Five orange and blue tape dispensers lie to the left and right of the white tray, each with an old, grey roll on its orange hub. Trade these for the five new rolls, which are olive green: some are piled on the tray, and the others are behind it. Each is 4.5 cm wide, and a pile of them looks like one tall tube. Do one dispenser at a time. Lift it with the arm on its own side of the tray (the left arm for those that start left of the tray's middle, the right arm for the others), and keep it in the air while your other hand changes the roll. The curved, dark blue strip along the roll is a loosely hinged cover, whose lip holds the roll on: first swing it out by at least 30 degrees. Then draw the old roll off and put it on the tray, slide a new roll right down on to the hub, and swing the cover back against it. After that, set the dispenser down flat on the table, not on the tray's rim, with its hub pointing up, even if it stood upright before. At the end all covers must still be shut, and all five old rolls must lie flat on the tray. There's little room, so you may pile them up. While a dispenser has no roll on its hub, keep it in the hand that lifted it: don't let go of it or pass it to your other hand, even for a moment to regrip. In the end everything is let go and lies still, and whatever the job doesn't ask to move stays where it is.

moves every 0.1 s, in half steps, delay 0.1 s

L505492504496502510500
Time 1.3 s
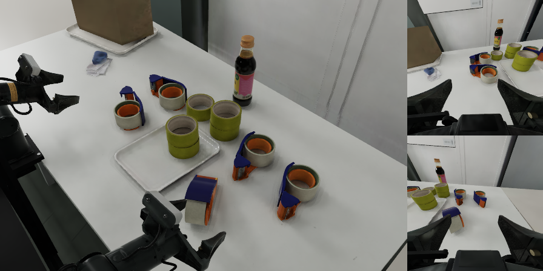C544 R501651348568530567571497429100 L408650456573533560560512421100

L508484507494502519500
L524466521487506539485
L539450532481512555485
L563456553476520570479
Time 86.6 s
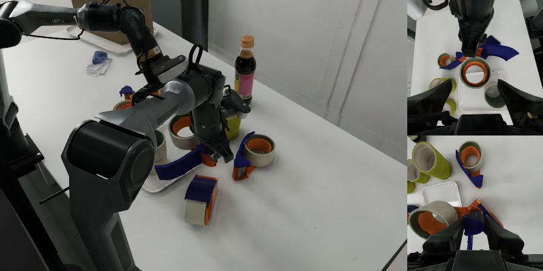C544 R506650394508597522551515415040 L487638416541586471421519442099

hold
L505506497500500497500
L511514491500500494500
L519530485498500493500
L521548476497502495500
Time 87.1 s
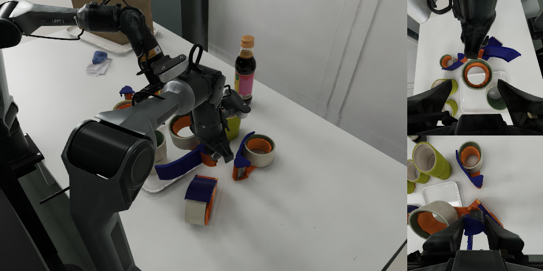C544 R506650394508597522551515415040 L488638416543585471421521442099

L522558474
L524560476
L516546482
L509536487
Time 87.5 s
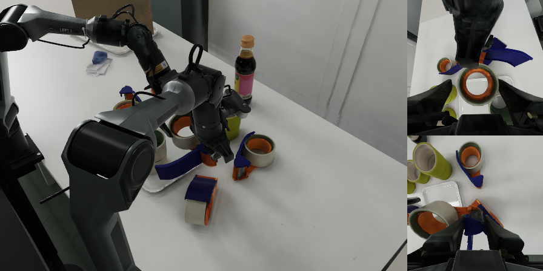C544 R506650394508597522551515415040 L492645412546584470421522442099

L502522491
L497514495
L495510496
L494510498
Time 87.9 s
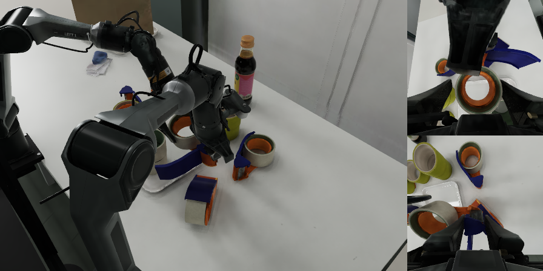C544 R506650394508597522551515415040 L494649411546583470422522442099

L494510498500500503460
L494510498502500501460
L496506499500500500460
R498500496 L497504500500500500460
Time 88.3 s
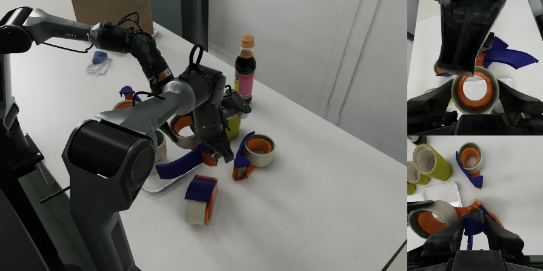C544 R506650394508597522550515415040 L494649411546584470421522442086

R498498496 L497502500500500500460
R498496496 L496490499
R498496496 L495480496
R497498497 L491458492
L488436487
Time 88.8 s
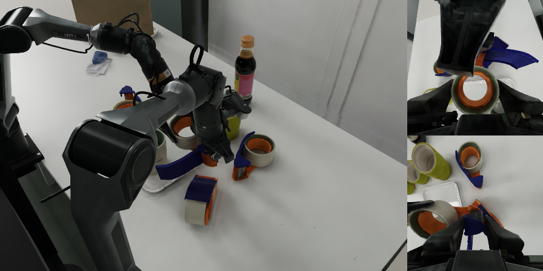C544 R506650394508597522550515415040 L494649410545584470421522442086

L488430487
L489434488
L492454493
L495470496
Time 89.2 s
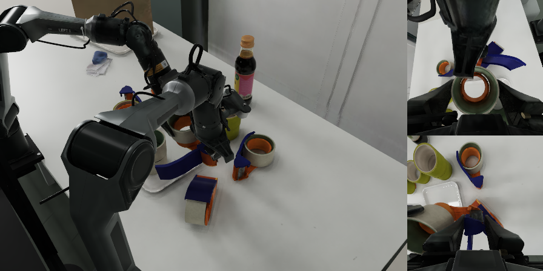C544 R506650394508597522551515415040 L493643409545584470421521442086

L498478499
L498480499
L498478499
L498482499
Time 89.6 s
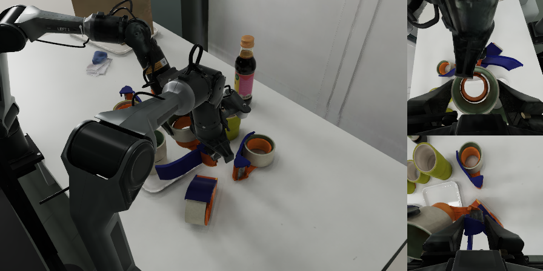C544 R506650394508597522551515415040 L492641408545584470421521442086

L500488500
L500494500
hold
hold
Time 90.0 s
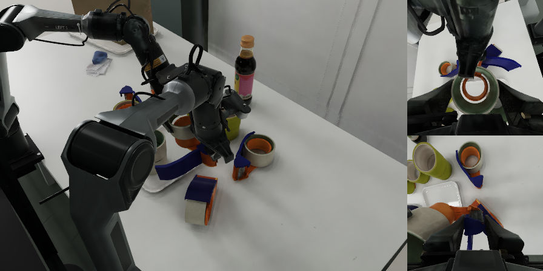C544 R506650394508597522551515415040 L492639408545584470421522442086

hold
L491498513
L483496525
L461492551
L445494574
L444494581
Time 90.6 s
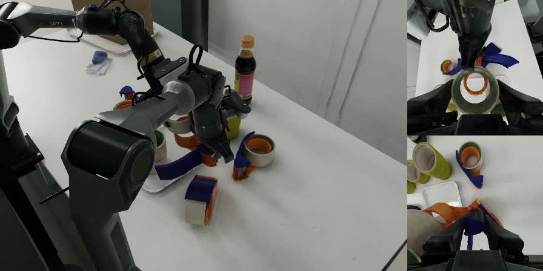C544 R506650394508597522551515415040 L489637413546583470421523443086

L452494575497500500490
L474510578498504499490
L490528584498508499490
L508574582500516503490
